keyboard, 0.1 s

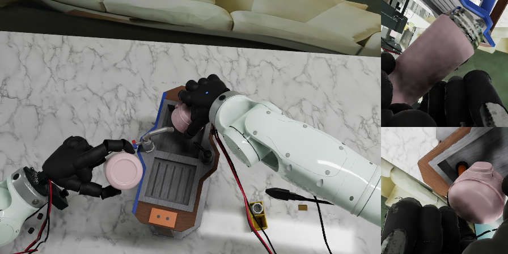R 10 830 333, -48 85 -19, 15 -14 -98, 59, tips -9 -99 197, 8 -171 189, -10 -138 116, 11 -132 107, 20 -121 92. L -131 756 189, 94 19 -29, 32 -17 93, 59, tips -19 116 197, -14 190 201, -10 135 108, 3 134 100, 19 124 93. Camera 1122, 0 94 34, 100 0 0

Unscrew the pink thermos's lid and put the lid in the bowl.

R> x42 L> d6 k3 q1 l2 x43
